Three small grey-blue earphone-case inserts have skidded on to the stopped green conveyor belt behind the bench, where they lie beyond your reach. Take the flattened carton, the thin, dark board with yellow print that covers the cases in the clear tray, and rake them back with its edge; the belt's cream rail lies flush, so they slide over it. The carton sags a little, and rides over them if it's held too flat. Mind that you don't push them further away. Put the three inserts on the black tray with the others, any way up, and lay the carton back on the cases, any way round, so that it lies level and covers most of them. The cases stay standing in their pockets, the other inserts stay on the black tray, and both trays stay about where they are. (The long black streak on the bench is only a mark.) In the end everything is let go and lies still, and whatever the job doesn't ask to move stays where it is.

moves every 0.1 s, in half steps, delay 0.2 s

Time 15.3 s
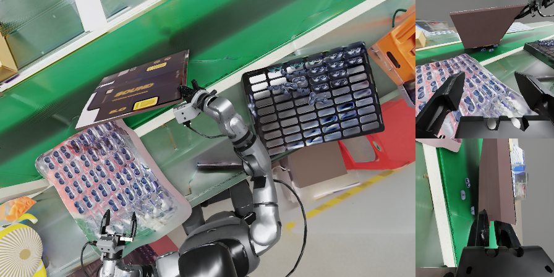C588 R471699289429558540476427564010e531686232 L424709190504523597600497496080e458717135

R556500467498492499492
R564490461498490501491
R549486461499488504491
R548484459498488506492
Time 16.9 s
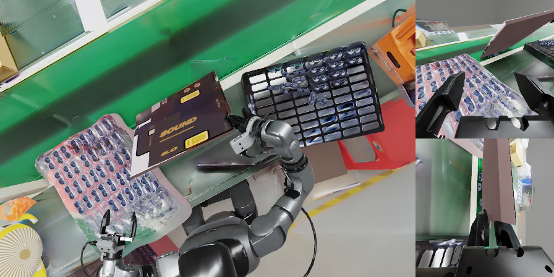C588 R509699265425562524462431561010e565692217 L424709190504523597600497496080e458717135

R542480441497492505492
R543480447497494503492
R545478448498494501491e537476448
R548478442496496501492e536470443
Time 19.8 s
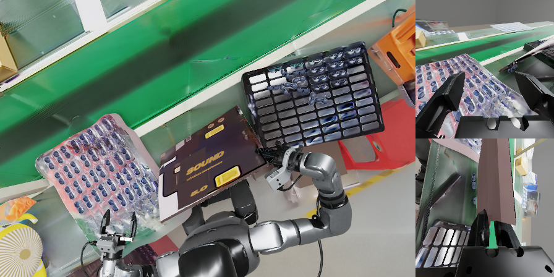C588 R528689242425564516457434561010e581678195 L424709190504523597600497496080e458717135

R437514543527510513492
R452514533522508510491
R449518528526506511491
R441520528531506514491
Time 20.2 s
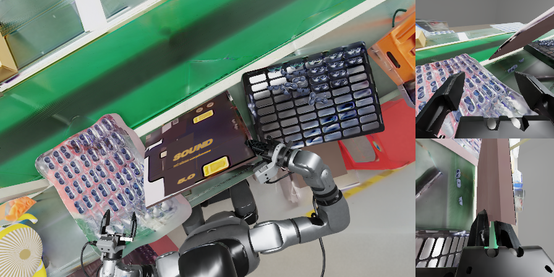C588 R520689249421554528467423554010e581679197 L424709190504523597600497496080e458717135

R430528523537502518491
R431534517539502518491
R429542510537500516491
R428546506535498515491
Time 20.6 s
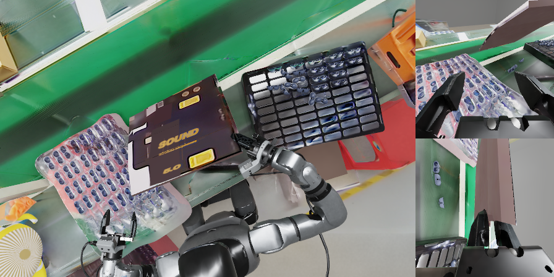C588 R509691254417539540477411539010e579681200 L424709190504523597600497496080e458717135

R446538500527496509491
R448542493523494506491
R442546491527494507491
R438540492528492512491
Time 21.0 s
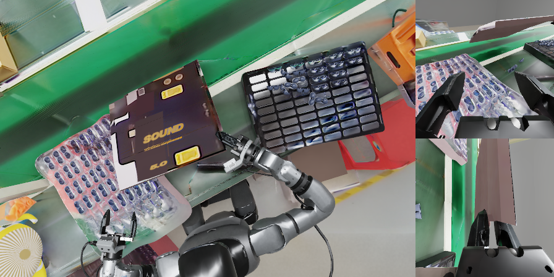C588 R499698256414523546487404523010e575690204 L424709190504523597600497496080e458717135

R437544488528490510491
R434544483527490509492
R431542478527488509491
R428534469525484509491
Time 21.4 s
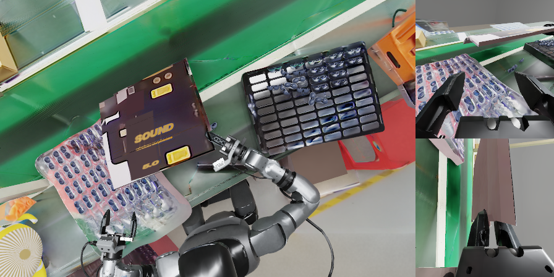C588 R489706256412511547493401510010e569700206 L424709190504523597600497496080e458717135

R425528464522482510491
R428520460518480509491
R427514454516478508491
R423510449513476507491
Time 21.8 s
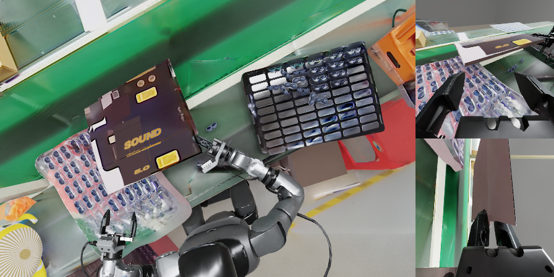C588 R478714253409501542498400500010e560709208 L424709190504523597600497496080e458717135

R422506444512476509492
R422504442512474509492
R422506442512474509491
R422504442510474511491
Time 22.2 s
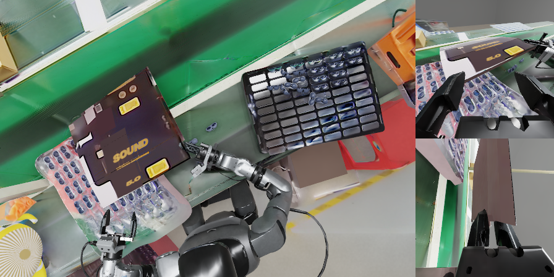C588 R467718247406496533503400495010e551713209 L424709190504523597600497496080e458717135

R424506436510474509491
R428504437510476509491
R435502441510478509491
R453498452509482506492
